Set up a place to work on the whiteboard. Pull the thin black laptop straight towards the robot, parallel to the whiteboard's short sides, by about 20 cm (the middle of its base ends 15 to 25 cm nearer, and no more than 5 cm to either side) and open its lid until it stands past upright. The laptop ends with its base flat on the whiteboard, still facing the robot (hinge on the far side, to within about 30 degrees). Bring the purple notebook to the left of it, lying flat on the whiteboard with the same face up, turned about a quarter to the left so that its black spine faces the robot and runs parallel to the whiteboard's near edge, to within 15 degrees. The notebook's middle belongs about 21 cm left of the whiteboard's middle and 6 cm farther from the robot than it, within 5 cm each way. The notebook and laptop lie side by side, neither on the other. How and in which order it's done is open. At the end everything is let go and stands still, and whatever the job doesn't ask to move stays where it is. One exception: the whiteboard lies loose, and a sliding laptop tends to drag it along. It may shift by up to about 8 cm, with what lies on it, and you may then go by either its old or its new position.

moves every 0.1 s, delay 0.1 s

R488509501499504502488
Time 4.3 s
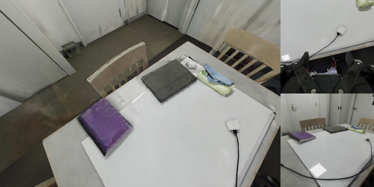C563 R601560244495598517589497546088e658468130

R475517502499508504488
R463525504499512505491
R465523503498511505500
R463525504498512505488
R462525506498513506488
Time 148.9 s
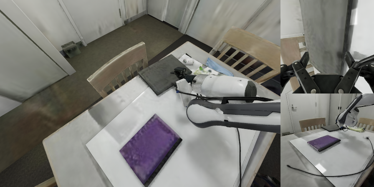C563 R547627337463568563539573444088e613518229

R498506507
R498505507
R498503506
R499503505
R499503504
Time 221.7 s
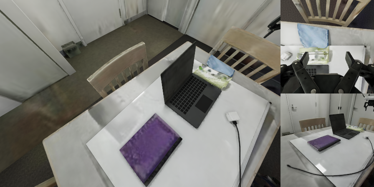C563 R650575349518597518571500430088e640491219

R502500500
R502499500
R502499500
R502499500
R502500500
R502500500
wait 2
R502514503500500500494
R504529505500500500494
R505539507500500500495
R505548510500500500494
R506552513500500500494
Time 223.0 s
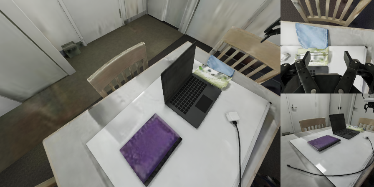C563 R651583349518597518572500430082e641493220

R505550514500500500494
R505550515500501500493
R506549516501501500493
R506546517501501500495
R506547518501501499494
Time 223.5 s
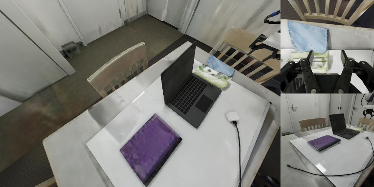C563 R653601350517597518572500431068e642500225

R506547519501501499494
R506546520
R505534518
R505530517
R504526515
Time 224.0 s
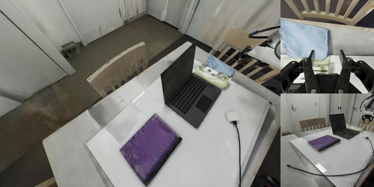C563 R654615352517597517573500431062e642508230

R504524514
R504520512
R504518512
R504516511501502499500
R504515511501502499500
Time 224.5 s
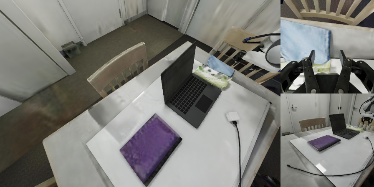C563 R654621353517597517573500432062e642512232

R504515510501502499500
R503516510502502499500
R503516510502502499500
R503515510501502498500
R503512509501503498500
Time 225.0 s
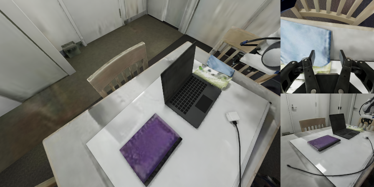C563 R654625353516597518573500432062e643515232

R503508510501503498500
R503506509501503498500
R503505509501503498500
R503505509501503498500
R503506508501503498500
R503506508501503498500
R503506508501503498500
R503506508501503498500
R503506508501503498500
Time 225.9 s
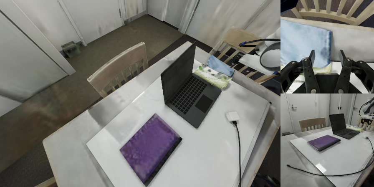C563 R654625354517597518573500431062e643516233

R502505507
R501503506
R499501504
R500499503
R500498502
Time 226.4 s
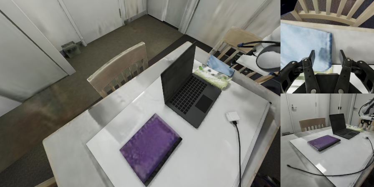C563 R655627356518597519572500430062e642518234

R500498501
R500498500
R500498499
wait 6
R499507499
R498514499
R498514499
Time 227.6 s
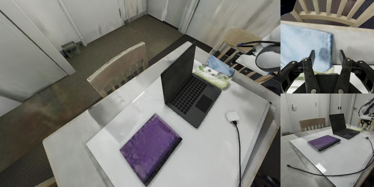C563 R655628356518597519571500430062e642519234

R498517500
R499517502
R500513503
R500513504
R501511505
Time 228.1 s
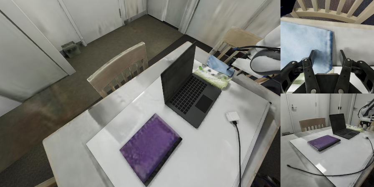C563 R654633355519597517571498430062e641522235

R500510505
R500512504
R500514504
R500514503
R500515503
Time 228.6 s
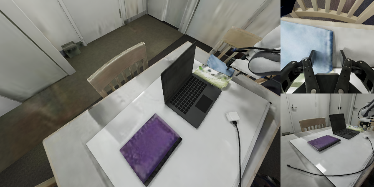C563 R654635355519597517571499430062e641524235

R500514502
R500514502
R500514501
R500514501
R500514501
R500514501
R500514501
R500514501
R500514500
R499514500
R499514500
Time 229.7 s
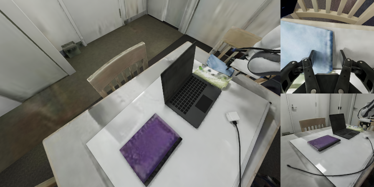C563 R654635356519597518571499430062e642524235

R499513500
R499513500
R499499499
R499484499
R500480497504499506500
R502477495506498511500
R502480491510497518496
R502484487511495523500
R501486484513494526494
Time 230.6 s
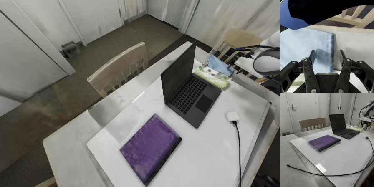C563 R656632358508596526571513430058e648521234

R499487482513494526500
R497487482514494526500
R495486483515494525500
R495485485516494524495
R495486487516494524495
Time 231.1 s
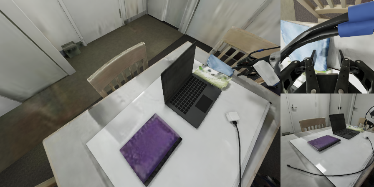C563 R658632354477589540564545438054e670519228

R496488490517495524495
R497490492518495524500
R497491496519496524500
R497491498519497524500
R496493502516498519500
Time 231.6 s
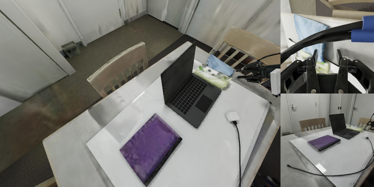C563 R659632349450570551550571451049e691528218

R494495504513498514500
R490496506509498508500
R488499508506498504500
R487502509504498501500
R487504509503498500500
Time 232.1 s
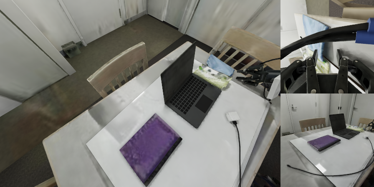C563 R659633350442558557540581457049e700540212

R500500500500500500500
hold
R503497496
R503497496
R498497497500498498500
R494497498501497497500
R492498501501497497500
R489498504501497497500
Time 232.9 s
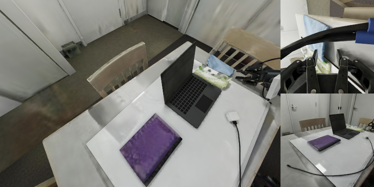C563 R659633350442558557540581457049e699541213

R487499507501497497500
R486499510501498497500
R486499512500498498500
R488500512
R489500512
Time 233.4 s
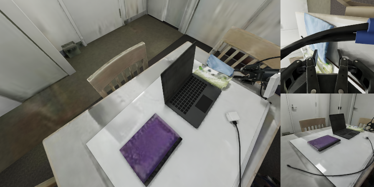C563 R655633353442558557541581458049e698541214

R490499511
R492499508
R500500500500500500500
hold
hold
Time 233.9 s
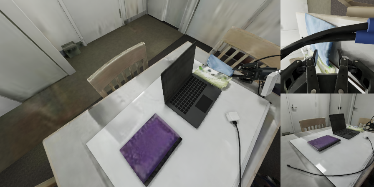C563 R654633355442558557540581458049e696542216

hold
R499499502
R499498504500499498500
R497498506
R495498508
R493498510
R491498511
R492498509
R492498509
R493498508
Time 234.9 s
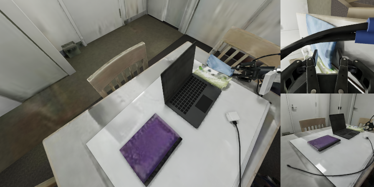C563 R652633357443558557541581458049e694543218

R493498508
R492498508
R493498506
R494498505
R495498504
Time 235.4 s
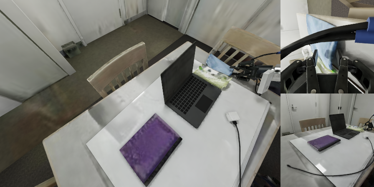C563 R651633359443558558541581458049e693543219

R496498503
R496498503
R496498502
R496498502
R496498502
R496498502
R496498502
R497498502
R498498502
R499498501
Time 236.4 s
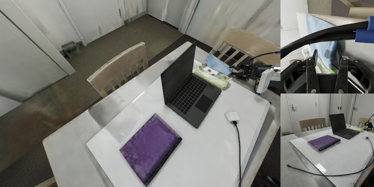C563 R650633359443559557542581459049e692543220

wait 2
R501498499
R501498499
R501498499
R501498499
R501498499
R501498499
R501498499
R502499499500499500491
R502499498501499501491
R503499498501500501483
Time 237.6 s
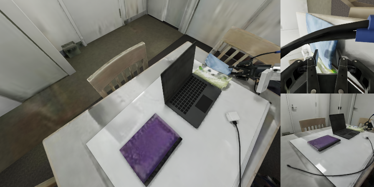C563 R650633359442559556542581458040e691543220

R503498498502500501490
R504499497502500502483
R504499497503500502490
R503500497503500503482
R502501497504499503490
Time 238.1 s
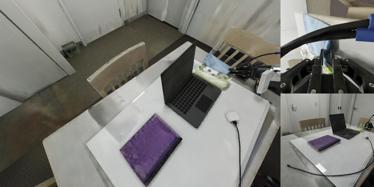C563 R652635358443559556542580458018e692544220

R501500497505499503482
R501500497505499503490e507507494
R501497497506499503491e507505494
R500494498506499504491
R500486498508499506491
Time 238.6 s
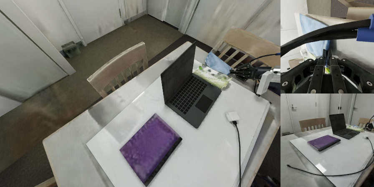C563 R652635358442558557541581459009e693545218

R499479498510499508491
R498470499512500512491
R496462500514500514491
R496457501515500515491
R496455502516501514491
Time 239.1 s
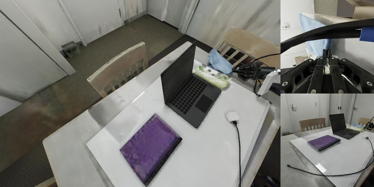C563 R652629358436548561534588466009e697548215

R497464502513501511491e514508485
R498473502510501508491e509503490
R499480502507501505491
R499482502506501503491
R499483502505501503491
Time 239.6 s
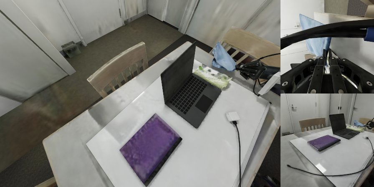C563 R651624358433539564527592472009e699550212

R500484502505501502491
R500484501505501502491
R500484501505501502491
R500484501505501502491
R501484502505501502491
R501484502505501502491
R502487501504501502491
R502490500504501501491
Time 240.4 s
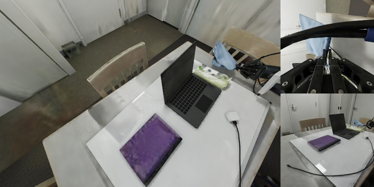C563 R651622359433537564525593473009e700550212

R502491499504500501491
R502491499504500501491
R501491500504500501491
R501491500503500501491
R501491500503500501491
R501491500503501501491
R501491500503500501492
R501491500503501501492
R501491500503501501492
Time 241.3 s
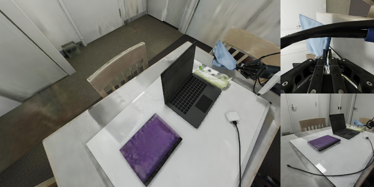C563 R651622359433537564526593473008e700550212

R501491500503501501492
R501491500503501501500
R502491500503501501500
R502492500503500501500
R502495499
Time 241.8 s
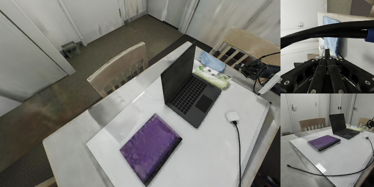C563 R651621359433535565525594475000e700550212

R501497499
R500498499
R500498500
R500498500
R501498500
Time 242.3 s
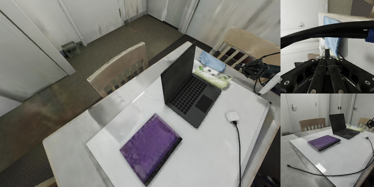C563 R651620358433535565525594475000e700549212

R496506503495500495524
R491514506490500489524
R486521510484501483540
R486524515480501479537
R492516517485502482528
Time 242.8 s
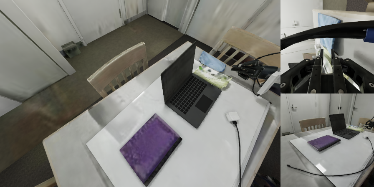C563 R646627358435547559533588466029e696546216

R499507518491503487520
R505504514495503492511
R509508508497503495500
R509512506498503497500
R506512506498503498500
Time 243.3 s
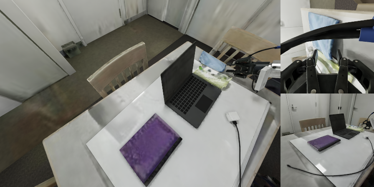C563 R645629361440557556542582461049e687539223

R501510509498502498500
R498509511
R495508514
R494507515
R494506515
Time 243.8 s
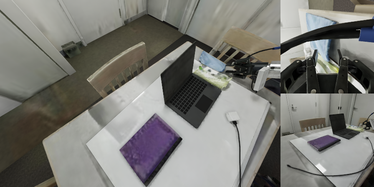C563 R644631362441558556543581461049e686540224

R495506515
R497505512
R497505511
R497506511
R496506511
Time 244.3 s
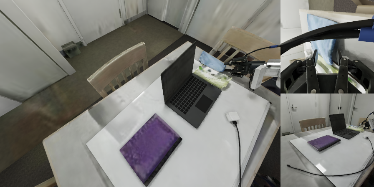C563 R642631365442558557543581461049e683541226

R495506512
R497506510
R498506508
R500506506
R500505505
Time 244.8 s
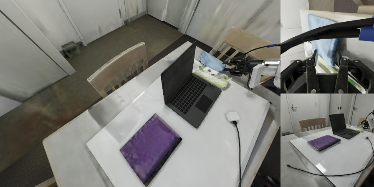C563 R641631367442558557543581461049e682542227

R500505505
R500505505
R500505505
R500506505
R500506505
R499506504
R499506504
R499505504
R499505504
R501507504
R502510504
R502510505
R501510505
R499509506
R497507508
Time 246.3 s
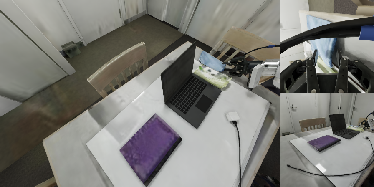C563 R642632367442558557542581460049e681543227

R497506508
R496505509
R498505508
R499505506
R500506505
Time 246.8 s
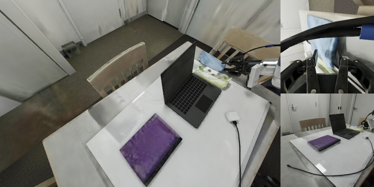C563 R640632368442558557543581461049e680544227

R500506505
R500506504
R500506504
R500506504
R500506504
R500506504
R500505504
R500504503
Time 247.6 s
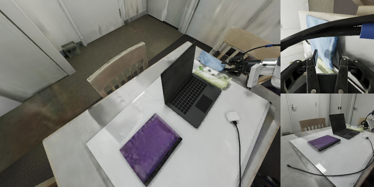C563 R641633369442558556542581459049e679545228

R500504502
R500503500
R501503499
R501503498
R501503498
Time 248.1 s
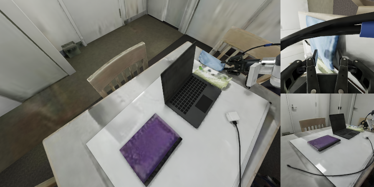C563 R640633370442559556542581459049e678545229

R501503498
R501503498
R501503498
R501503498
R501503498
R501502498501500500491
R502500498501500501491
R503499497501500501484
R504497497502500502490
R504499496502500502483
R504498496503500502490
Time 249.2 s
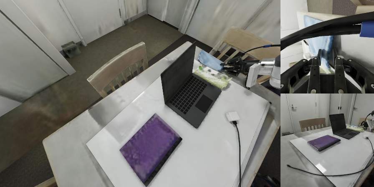C563 R641634369442559556541581458028e678546228

R503498496504500502482
R502497497504499502490
R502498496504499501482
R502498496504499501486
R501494496503499501486e505493497
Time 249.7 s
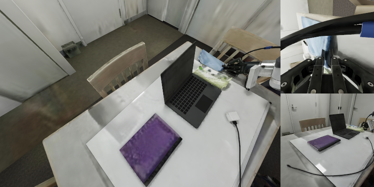C563 R642636368441558557540582458014e680547228

R501491496502499502486e504490498
R501477492496499506490
R502463487491499510490
R500452471487498512490
R499445456486498512490
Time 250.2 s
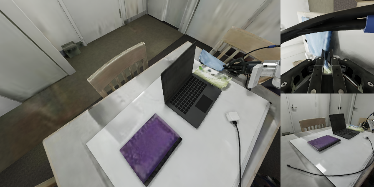C563 R643631367437556554534582454014e682543226

R494456444490498508490
R490470435493498503490
R485481431495498500490
R486487444497499499490
R485491446501499497490
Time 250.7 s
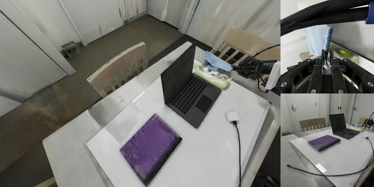C563 R641623351432557546530579447014e690531219

R485493446504499495490
R486493452505499494490
R489494458505498493490
R492495465506498492490
R495493474506499492490
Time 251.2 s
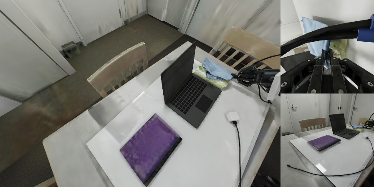C563 R637625339434559547535579450014e696526214

R496492481506499493490
R497489486504499495490
R497487490503499496490
R497485491502499497514
R497483492502499497512
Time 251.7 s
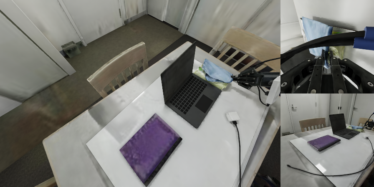C563 R636625337436559549538580453014e697524212

R500481489503499496524
R502480486503500496517
R508477478504500494517
R513475471504500492508
R515464468504499490512
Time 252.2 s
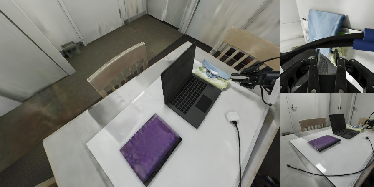C563 R638621336438560551539580454046e697520210

R514455466503499489500
R509461471501499490500
R504473475500499492500
R500486479499500494500
R498493483499500496500
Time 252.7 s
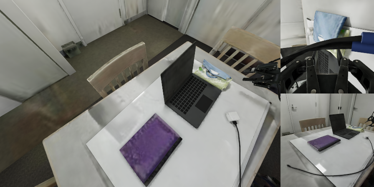C563 R642611331442563552546578458050e698511205

R499495486
R500496487
R501495488
R501495488
R501495488
R501495488
R501495488
